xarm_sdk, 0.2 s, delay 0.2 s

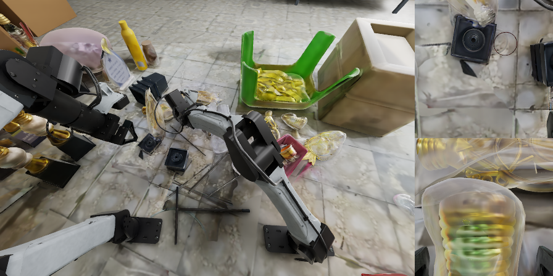R 507 132 24, 75 10 -65, -4 -98 -20, 82. L 256 291 198, 24 -7 -97, -26 -97 1, 97. Camera 53 4 541, 50 5 -87, 5 -100 -2
right.set_servo_cartesian([506.7, 132.3, 23.8, -163.1, -47.1, -14.7])
right.set_gripper_position(706)
left.set_servo_cartesian([255.5, 290.7, 198.2, 179.6, -14.2, -15.1])
left.set_gripper_position(842)

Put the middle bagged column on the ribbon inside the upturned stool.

right.set_servo_cartesian([518.0, 138.1, 27.3, -160.3, -47.4, -15.6])
right.set_gripper_position(609)
left.set_servo_cartesian([255.6, 290.7, 198.0, 179.5, -14.2, -15.1])
left.set_gripper_position(850)
